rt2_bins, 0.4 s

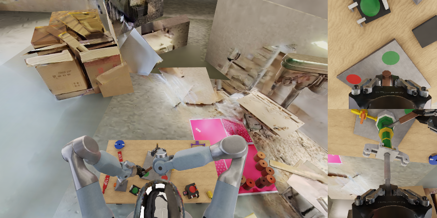R 497 15 672, 70 10 -71, -13 99 1, 11. L 430 104 437, 31 -40 -86, 79 61 0, 20. Camera -59 1 1676, 68 -3 -74, -1 -100 2

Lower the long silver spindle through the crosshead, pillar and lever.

0 128 129 120 127 128 115 255 128 128 128 128 128 128 248
